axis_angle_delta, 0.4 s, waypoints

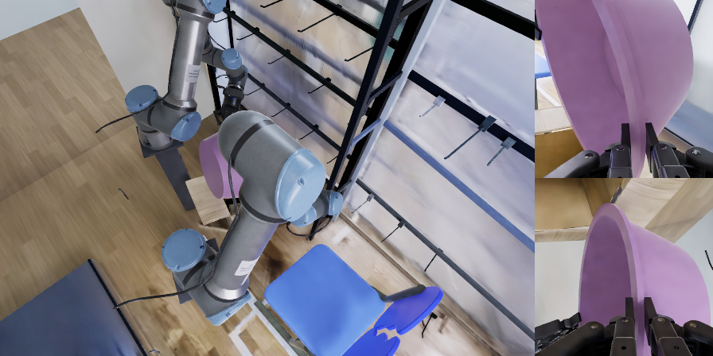R 287 -79 621, -57 70 -43, -82 -49 29, 10. L 250 220 604, -53 -82 -21, -84 48 25, 14. Camera 108 -606 1639, 19 47 -86, 93 -38 0

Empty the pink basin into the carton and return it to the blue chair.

right position: 1.2 0.1 0.0; rotation: -0.08 1.00 0.00 3.5; gripper: 0.0
left position: 1.1 0.1 0.0; rotation: -0.16 0.99 0.01 3.8; gripper: 0.0
